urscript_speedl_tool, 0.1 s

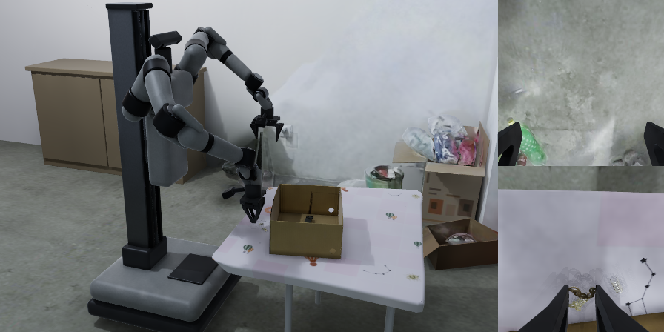R 19 792 1637, 5 100 1, 32 -2 95, 19. L 78 658 2168, 0 100 0, -95 0 32, 89. Camera 830, 0 34 94, 100 0 0

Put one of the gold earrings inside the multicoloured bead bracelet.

speedl(in_tool([0.020, 0.164, -0.017, -0.01, -0.22, -0.16]), a=5) # right
rq_move(255) # right
speedl(in_tool([0.000, 0.000, 0.000, 0.00, 0.00, 0.00]), a=5) # left
rq_move(3) # left
